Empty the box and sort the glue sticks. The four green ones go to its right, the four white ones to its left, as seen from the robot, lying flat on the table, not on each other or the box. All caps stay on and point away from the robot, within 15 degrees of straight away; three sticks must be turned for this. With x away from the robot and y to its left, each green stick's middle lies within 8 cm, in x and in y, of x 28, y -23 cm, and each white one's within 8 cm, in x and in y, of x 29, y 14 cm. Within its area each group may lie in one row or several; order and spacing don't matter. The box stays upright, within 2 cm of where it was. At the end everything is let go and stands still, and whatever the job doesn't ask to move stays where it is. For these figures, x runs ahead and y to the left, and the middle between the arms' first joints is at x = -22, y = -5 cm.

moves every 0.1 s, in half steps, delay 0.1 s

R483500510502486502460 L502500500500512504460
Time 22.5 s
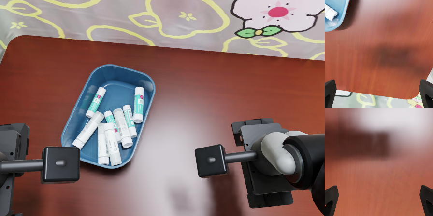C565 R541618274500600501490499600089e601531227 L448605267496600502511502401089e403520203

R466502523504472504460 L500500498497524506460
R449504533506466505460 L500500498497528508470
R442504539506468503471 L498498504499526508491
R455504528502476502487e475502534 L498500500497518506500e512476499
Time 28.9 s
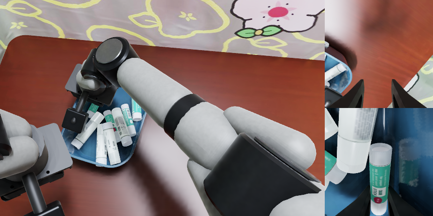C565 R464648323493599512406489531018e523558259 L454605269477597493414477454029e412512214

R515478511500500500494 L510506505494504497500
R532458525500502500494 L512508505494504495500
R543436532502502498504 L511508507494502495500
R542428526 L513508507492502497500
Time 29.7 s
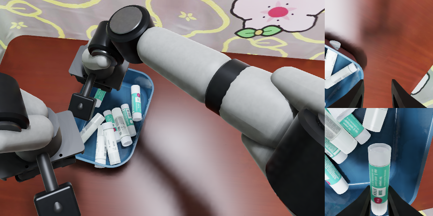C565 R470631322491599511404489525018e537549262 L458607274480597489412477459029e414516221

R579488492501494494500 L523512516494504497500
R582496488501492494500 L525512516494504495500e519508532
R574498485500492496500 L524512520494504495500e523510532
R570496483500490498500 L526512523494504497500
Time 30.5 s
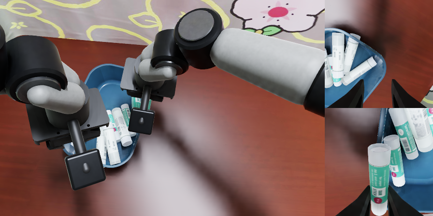C565 R499630316496599511401495513018e561542259 L466610286482597485409478464029e422522233

R570496483500488498500 L539518536494504495500e540522542
R574498483500490496500 L541520536494506495500e546520543
R574498483500490496500 L544520542494506495500
R570498481500490496500 L550520547494504495500
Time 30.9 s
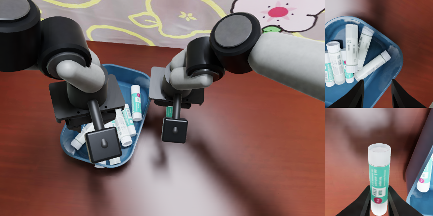C565 R512630312496599509400496505018e569538256 L472613295483597483408479467029e430527241

R564510482500490496500 L548524543494504495500
R554518483500490496500 L545526534494506497500
R540520484500492498500 L534522527496504498500e557516530
R522526484498494500500 L527522517e548506521
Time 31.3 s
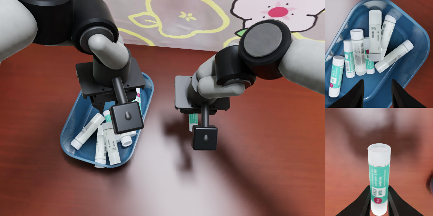C565 R523633309498599510400498499018e574537253 L479618304484597480407478469029e440533248

R509530487498494498500 L519518510498504496500
R507530491498494498500 L519510512
R505524492 L513512507
R503518494 L512516501496500498500
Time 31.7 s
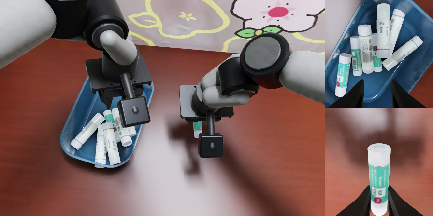C565 R524638308498600509400498496018e575539253 L481619306484597481407479470029e445534250

R502516496500496500500 L512512501e525500506
R504512498 L508508499e524494504
R504510498498496498500 L506508497
R504510500 L510504501
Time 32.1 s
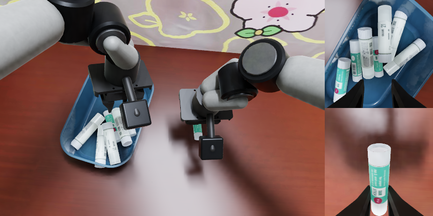C565 R524640308498600509400499494018e574540253 L481621306484597479407479471029e448535251

R502510502500494498500 L506510499
R502510502500494498500 L504512496
R500506502 L502510496
L502508496
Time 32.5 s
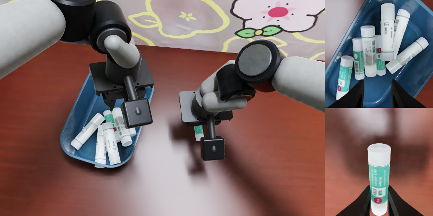C565 R525642308499600509400500491018e573541254 L482621306485597480407479470029e448535251

L502508496e508498501
L504506496e508498501
L506504497
L510496501
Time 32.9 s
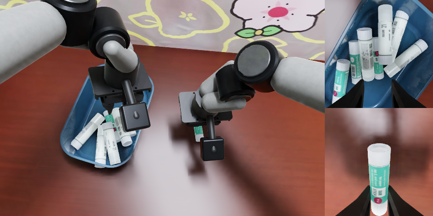C565 R525642308499600509400500491018e573541254 L481623306485597479407479470029e448535251

L504500498
L504500498
hold
hold
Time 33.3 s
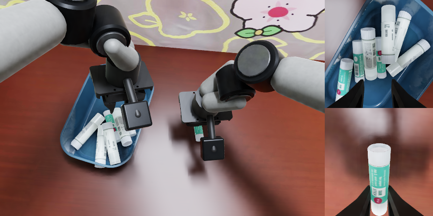C565 R525642308499600509400500491018e573542254 L482623306486597479407480470029e449535251

hold
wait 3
R498512500 L480510496500502496500
R496526502 L461518492499502492500
R498532500502498500500 L457538490499500492500
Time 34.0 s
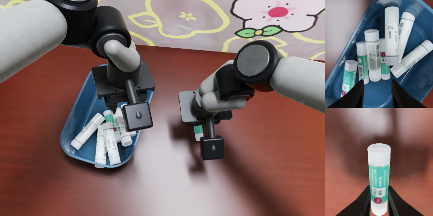C565 R525644309499600509400500491018e572543254 L482623305489597480405484474029e448536251

R498530500 L459552488499498492500
R502520502 L476562482499500490500
R502514502 L483560484499500490500
R500506502502502502514 L493552489
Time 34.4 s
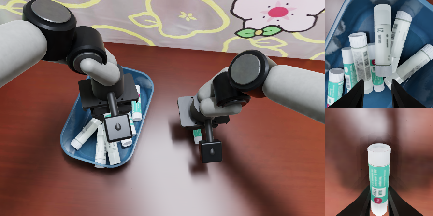C565 R525648308499600509401500489018e571545255 L477634303496598480404491474029e444540250

R498502502502502502509 L501544492
R500500502502502500505 L503534494
L504528496
R512482503 L498520498
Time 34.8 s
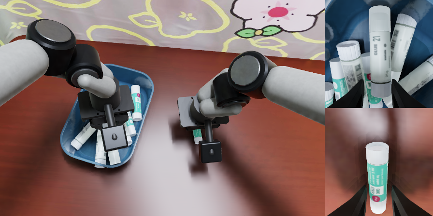C565 R525648308499600510401500489027e572544254 L476640301496598479404491474029e444544250

R522460502 L494516497
R530438501 L496510500500498500487
R534430497 L496506500500498502487
R525460492 L498504500500498500492
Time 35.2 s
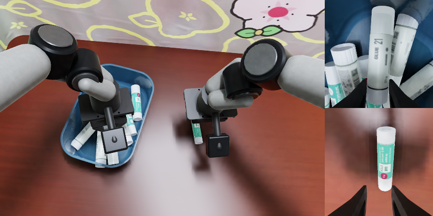C565 R528638310498599512400499490027e575540253 L475642301496598479404490473022e445545250

R523472492498500498505 L498504500500498500494
R523472488496500498505 L498504500500498502494
R519478492 L493480505500498500494
R510490497 L489458511500498500504
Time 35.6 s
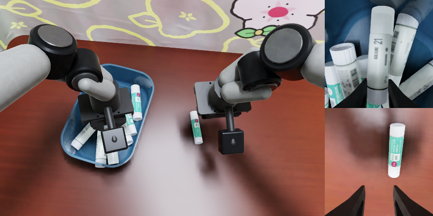C565 R532632310499599512400500491031e577535251 L476641301497598479404491473022e444543250

R501502490 L499440512
R499502490 L499430514
R499502492496500498500 L505428511510486505500
R499500492 L503430508515472507500
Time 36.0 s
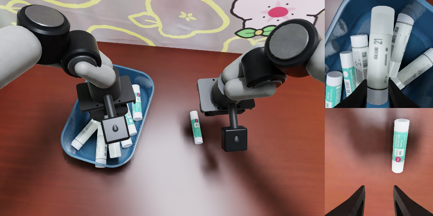C565 R533632310499599511400500491031e578534251 L478630303498598481406492468022e442537249

R502498496 L495432512517466508500
R500496498 L488434517518462506500
R500494500 L491460509513436509500e470462475
R500492502500500496500 L494484503507408511500e480478482
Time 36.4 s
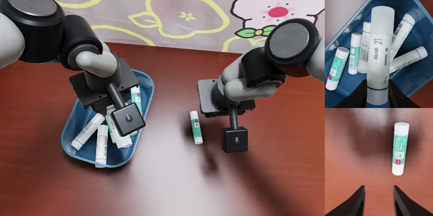C565 R533631310500599510400501491031e578534251 L478619306497600492422493438022e436527245

R496492502 L494496495501400510500
R492492503 L493500493501402512500
R486492503 L498494500505402513500
R482492504 L506494501505404511500
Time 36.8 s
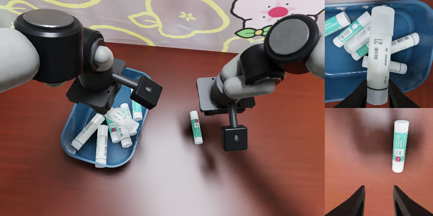C565 R532630310501599511400502491031e577533251 L473619305495599490489489401022e436526244

R477490506 L516496498503404508500
R475492508498500498500 L512502497503402508500
R473492511 L482508500508428505500
R467490513 L459510504512456501500
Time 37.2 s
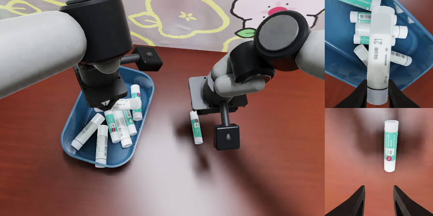C565 R527630311502600509401503490031e574534253 L476617307496600493550496413022e438532247

R461492510 L437508508512466501500
R461492512 L420506514512466501500
R471492511 L443504509508476499500
R465494513 L445506507508476499500
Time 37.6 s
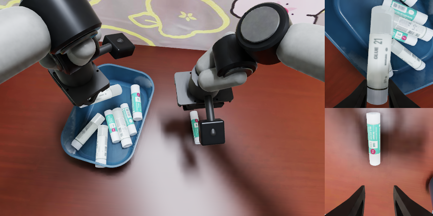C565 R520628312502600509401503489031e570535255 L463618311497600502568503427022e431540245

R460496514 L437504510510470497500
R461494512500502500500 L449504509508476497500e475504486
R453496508 L437510504506476499500e475496484
R449496513 L432502518512472497500
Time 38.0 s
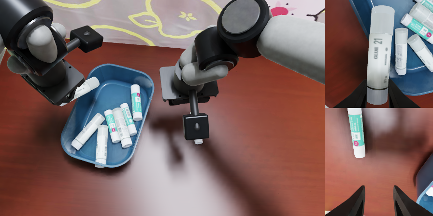C565 R514627314503599509401504490031e565536257 L452620311497600505580505440022e425544242

R453494512 L447490525514478497500
R443494511 L447516511510476497500
R438496516500502498500 L449536507511472493500e482516482
R445496511 L457530508509478495500e487502489
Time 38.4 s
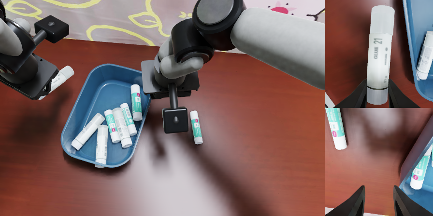C565 R504626318504599510401505491031e558538260 L443621316500599516590507457022e421547238

R439496506 L466542501508478497500
R445498509 L485546509513476495500
R449498511 L494564495509476493500
R464498503 L499546490502486496500
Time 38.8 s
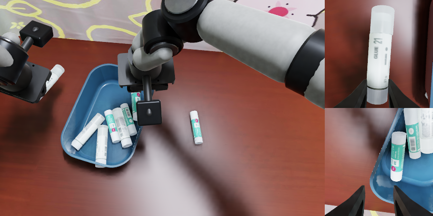C565 R493625319503599510400504491031e549540261 L438630317499598522596507472022e419552236

R480506504 L500528498504486496500
R487510505 L503520506509484495500e502480502
R491512507 L506524505509486495500e511450511
R486508503 L498518500506488499500
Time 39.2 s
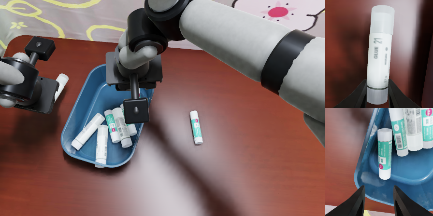C565 R489626320503599510400504491031e544541262 L439640313500597522598504481022e419553236

R488506503 L496492522510488497500
R494506503 L500490520508492499500
R498506502 L495500508506490499500e513470509
R498508502 L493500507508486497500
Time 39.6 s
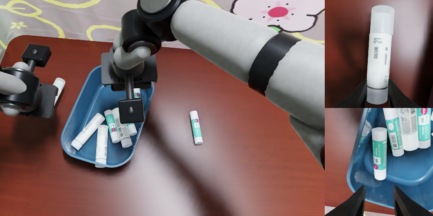C565 R488627320503599510401504491031e542543262 L438641314499596526599504489022e421547237

R500510502 L488490517511484495500
R500512502 L488488519511484495500
R498510500 L491496511508486497500
R498506500 L493496507506494499500
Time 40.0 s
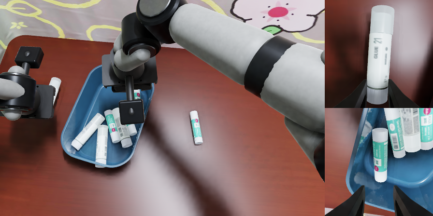C565 R488629321504599510401505491031e541543262 L436641315500595531600500500022e422544238

L497490510
L499488510
L499492508
L499492506
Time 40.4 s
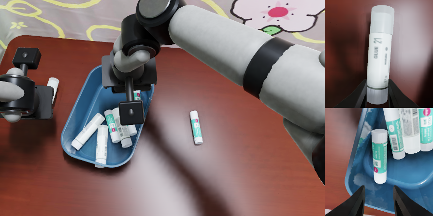C565 R488630321504599510401505491031e541544262 L435641316499595532600501501022e423543238

L500494504
L500496504
hold
hold
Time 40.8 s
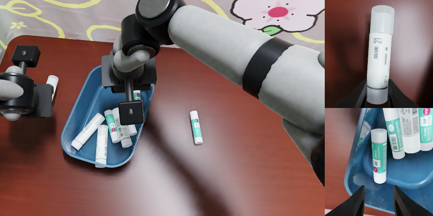C565 R488630321504599510401505491031e540545262 L435640317499594533600501501022e423543238

R496514502505500494500 L504512500
R492528503509498491500 L506522501
R488538503513498489500 L504528498498500500500
R492542501513496489500 L502532496e523504514
R496540504513496491500 L498522498e523496514
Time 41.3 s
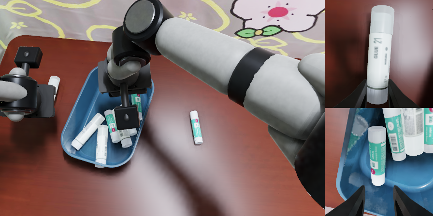C565 R486636322510598518401512489031e538547262 L435644317499594533600501501022e425544239

R497534506513498491500 L500512500
R503534508513498489500 L503498508500498498514
R505534509513498489500 L502502500500498498509
R503530508507500495500 L502502498498500500505
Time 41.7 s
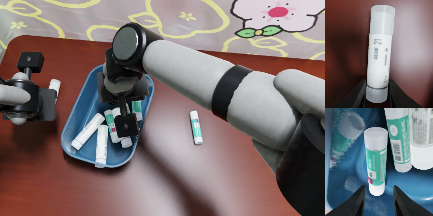C565 R486642324516595527403520489031e535550261 L435645317499595533600501501031e427543241

R501526506 Le515486507
R503520506 L494478495e508466503
R502516504 L490446501
R502512502 L498428498498514500500
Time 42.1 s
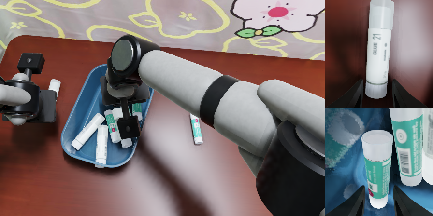C565 R488647326517594528403521490031e532552260 L437639317501595533600500498031e428538241

R504510502 L494432483490528503500
R502504500500500500484 L496454480485536505500
R500500500500500500484 L499466488485538505500e522458504
R500500500500500498492 L499472490486538503500e525464506
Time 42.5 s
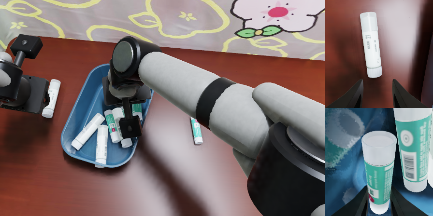C565 R488648326517595528403521490022e531553260 L436631314506597525597500477031e428529239

R500500500500500498494 L496466498488536503500
R503476506500498500494 L502474504499564510500
R511454515500498500494 L496492500506594521500
R506430519502500498504 L501502492506604523500
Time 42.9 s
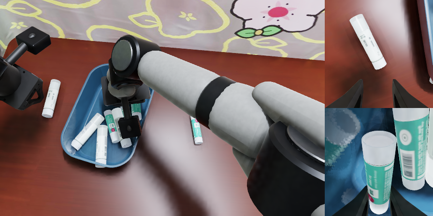C565 R488643327516595527403520489022e532550261 L436627315508598520569509428031e431522239

R503422512 L499500494506602521500
R505432494500500502500 L496494500508604521500
R516446483500500504500 L496496498508604521500e493494491
R554468485502502502500 L494500495508600523500e492502495
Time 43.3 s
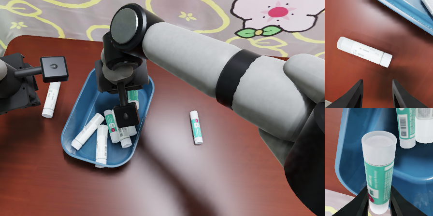C565 R487631325513595527402517487022e539544261 L438626315508598520506520402031e431520237

R580484488502504502500 L492500497508598521500
R563492496 L483508492503556514500
R559496496502504504500 L507506489495528506500
R556496483501502506500 L534504481492530499500
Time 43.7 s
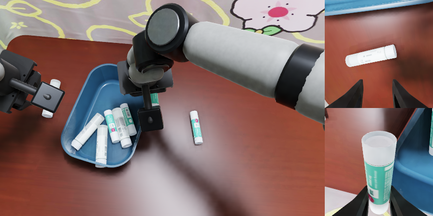C565 R499629323512595528402516489022e553540261 L438625314509598520460522411031e431520238

R546498486 L530502485492524499500
R555498495500504502500 L530500485494520501500
R553496489499502506500 L544498476492526501500e502496500
R548498486 L546498476494524501500e502496500
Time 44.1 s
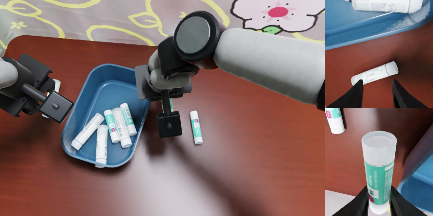C565 R507629319508596527402512487022e562538258 L447625310513598513444518419031e433520239

R559500490502504504500 L554500477494524497500
R556496485501502506500 L551504471492528499500
R551496487 L544500476492524499500
R557498491502504502500 L552498477494526497500
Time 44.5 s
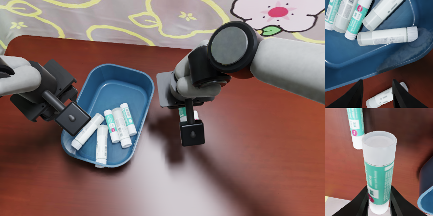C565 R518630316506597525401509489022e570535255 L459625306518598506431517429031e435520240

R555498487 L557498473494530497500
R551498489502502502500 L552496479494524495500
R555510491502502504500 L554496481496526496500
R547516488 L550500479496526496500
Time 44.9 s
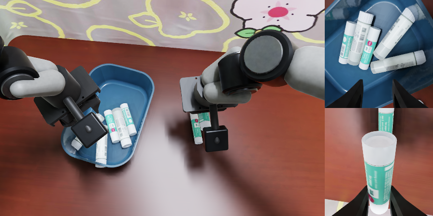C565 R527630314503597526401506489022e577533251 L469624302521598499420517443031e438520241

R548522484500502502500 L548500480496524496500
R531528487500502504500 L535506487497520494500
R517530494 L519512490496518496500e503520510
R511530495 L509514493496514498500
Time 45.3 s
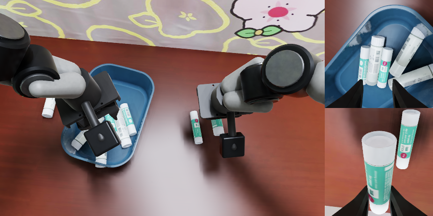C565 R533635312500597526401503490022e580533249 L478623300525597495412521457031e440521243

R513526495 L505516488496512498500
R514520499502502502500 L499514494498508500500
R512516501 L505510494498506498500
R512512501 L506506497
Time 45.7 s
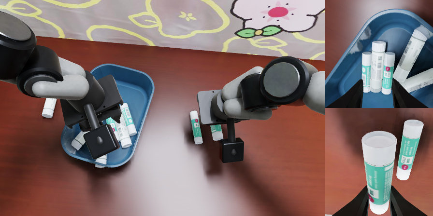C565 R533638311498597526401501489022e581536249 L479625298526596492410521462031e440523244

R508510503 L500510496
R503508506500502502500 L498514496
R501510506 L498516498
R498510504 L498518496
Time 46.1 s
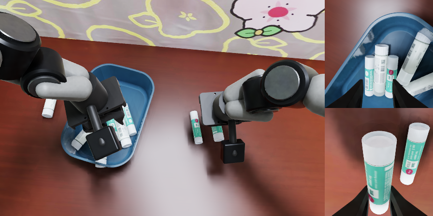C565 R535641311499597525400501491022e581537249 L480626298527596491410522463031e441524245

R491506505502500502500 L498514498
R493502505 L496510500
R501500506 L494508499
R501498506 L494506501
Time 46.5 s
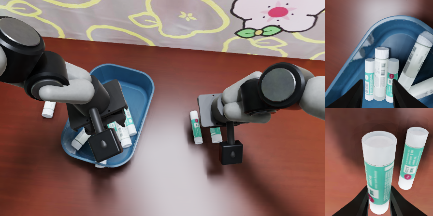C565 R534642310498597524401500490022e580538249 L481627297527596490409522464031e441525245

R501498508 L494506501
R501498508 L494506501
R501498506 L496504500
hold
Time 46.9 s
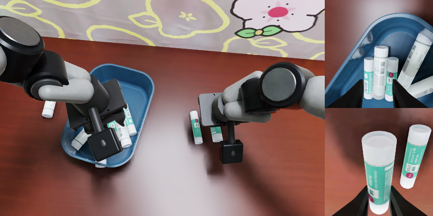C565 R534641311498597525400500490022e580538249 L480627298526596491409521463031e442525245

hold
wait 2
R496512502 L508518497497502508500
R494526501 L516534496496504516500
R496534498 L525546486494506520500
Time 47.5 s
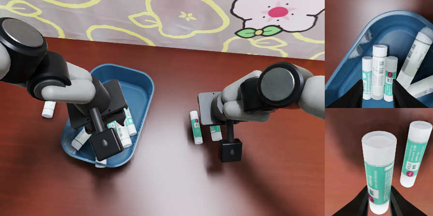C565 R534643312498596526400500490022e580539250 L481631298522597490408517463031e444527246

R500532496 L524548482492506519500
R504522498 L509546487492506519500
R502514500 L499546490494506520500
R500506500500500500514 L499542492497504514500
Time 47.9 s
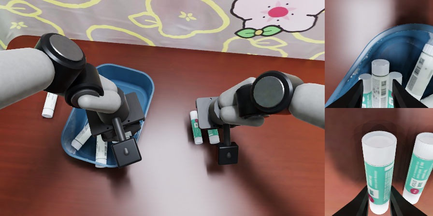C565 R534648312498597525400500490022e579542250 L484640296509599486406504466031e449532249

R500502498500500500511 L503538492497502506500
R500500498500500500507 L500530496
L498524496
R509480495 L502516496
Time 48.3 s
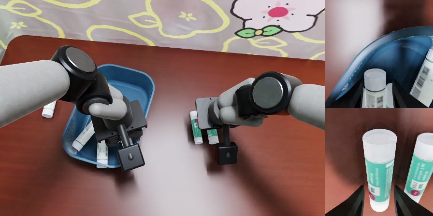C565 R534648312498597526400500490032e579540250 L484645296506599485406501466030e451537250

R519462492 L501516494
R511438489498496500500 L501510494500502500485
R504430482494496499500 L501508492500502500485
R498456482494496499500 L501504494498502502493
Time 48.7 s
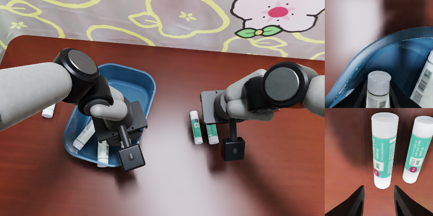C565 R534637312496596526401499489032e581536249 L484647296507599485406501466023e452538250

R485470487492496497500 L501504494498502502494
R473474483490494497500 L501504494498502500494
R455474492490492499500 L488482497500502500504
R442476496492492499500 L474458500
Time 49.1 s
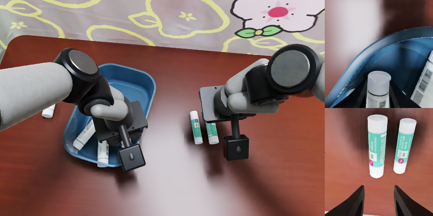C565 R528631310496598521401499485032e579533250 L484646294507599484405501468023e450535250

R438488494492492499500 L474436500
R444494493492494499500 L469420511
R466496497494496499500 L479444508
R462496494492494499500 L470456495499504506500e477468486
